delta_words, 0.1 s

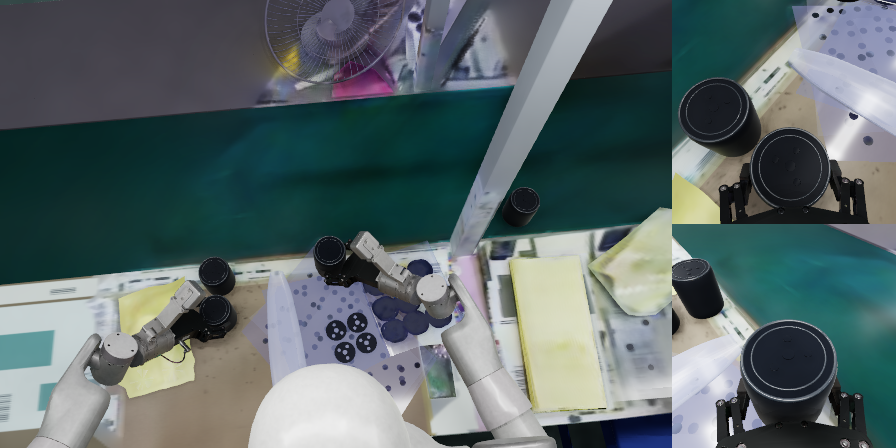R -27 1203 435, -79 41 46, 50 0 87, 70. L -288 1224 319, 49 71 51, 71 0 -70, 70. Camera 1293, -2 92 40, 100 2 0

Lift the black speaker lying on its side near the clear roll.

R left 14 up 3 near 20 ccw 4 close 12 L left 1 down 2 tipaway 0 open 1
